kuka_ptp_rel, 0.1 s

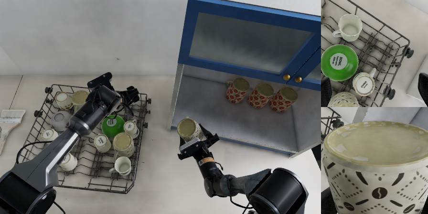R joints 36 99 -15 28 -63 -34, 333 -177 139, 95 17 -27, 28 -84 46, 81. L joints -32 107 -97 15 60 -63, 414 94 241, 50 -3 -87, 36 -90 24, 99. Camera 11 -2 871, 52 -7 -85, -6 -100 4

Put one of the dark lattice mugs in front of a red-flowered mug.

R: PTP_REL {A1 -2.81, A2 -0.14, A3 -0.34, A4 -0.98, A5 0.10, A6 1.28}
R: GRIP(64.4)
L: PTP_REL {A1 2.00, A2 0.82, A3 -0.66, A4 -0.65, A5 -0.08, A6 3.26}
L: GRIP(99.5)
